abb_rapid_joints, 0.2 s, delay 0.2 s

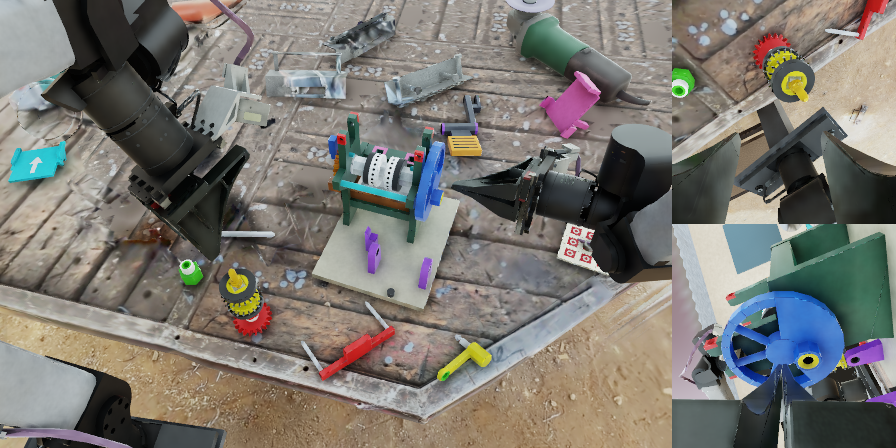R joints 11 118 39 68 -56 101, 350 -65 103, 38 92 -11, -37 4 -93, 0. L joints -8 81 71 -77 21 27, 200 226 158, 0 -36 -93, -57 -77 30, 61. Camera -82 1 558, 61 15 -78, 15 -99 -8
T_ROB_R: MoveAbsJ [11.3,117.9,39.0,67.6,-55.6,101.1], vmax, fine, tool0;
T_ROB_R: g_MoveTo 0.0;
T_ROB_L: MoveAbsJ [-7.6,80.6,70.7,-77.4,21.0,26.6], vmax, fine, tool0;
T_ROB_L: g_MoveTo 61.2;

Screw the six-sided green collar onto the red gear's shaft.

T_ROB_L: MoveAbsJ [-0.9,83.1,71.2,-76.5,14.6,-4.7], vmax, fine, tool0;
T_ROB_L: g_MoveTo 61.4;
